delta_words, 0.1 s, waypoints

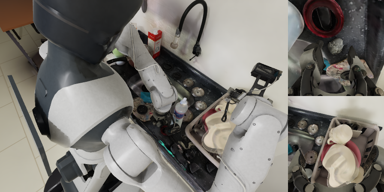R 392 452 332, 47 56 69, 82 1 -57, 121. L 88 757 375, 0 100 -1, -91 0 -42, 44. Camera 777, 1 81 59, 100 -1 0

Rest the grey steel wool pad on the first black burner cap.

L right 2 down 8 tipaway 0 close 1
